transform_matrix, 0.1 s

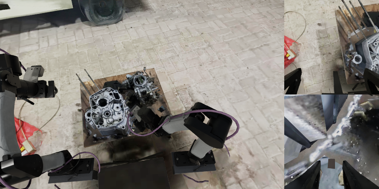R 229 -25 32, 47 52 -71, 74 -67 0, 32. L 271 360 303, 46 1 -89, 2 -100 0, 90. Camera -118 -36 872, 52 -4 -85, -7 -100 0
right matrix: 0.474 0.741 0.475 0.229 0.523 -0.671 0.525 -0.025 0.708 0.000 -0.706 0.032; gripper: 0.032
left matrix: 0.888 0.016 0.459 0.271 0.013 -1.000 0.008 0.360 0.459 -0.001 -0.888 0.303; gripper: 0.090

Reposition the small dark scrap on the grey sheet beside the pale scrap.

right matrix: 0.470 0.740 0.481 0.231 0.517 -0.673 0.529 -0.022 0.715 0.000 -0.699 0.035; gripper: 0.031
